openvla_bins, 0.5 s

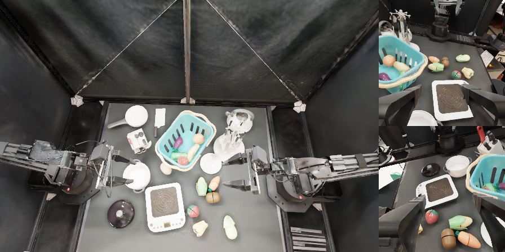R 121 163 758, -95 15 26, 4 -79 61, 71. L -204 163 789, 90 25 35, 1 80 -61, 71. Camera 1013, 0 -44 -90

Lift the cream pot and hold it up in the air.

107 141 140 112 192 130 255 122 151 146 132 60 157 254
